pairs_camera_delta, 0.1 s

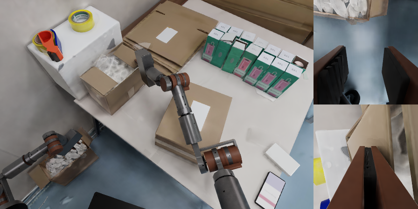R -89 -207 922, -42 -47 77, 19 79 58, 0. L -483 244 1163, 4 35 94, 62 -74 25, 31. Camera 1678, 1 -49 -87

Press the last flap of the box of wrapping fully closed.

R: position x=+5 y=-8 z=-21 rotation rx=+0.2 ry=+0.3 rz=+0.1 | L: position x=+55 y=-10 z=-39 rotation rx=+0.6 ry=+2.3 rz=-2.5 grip=-7
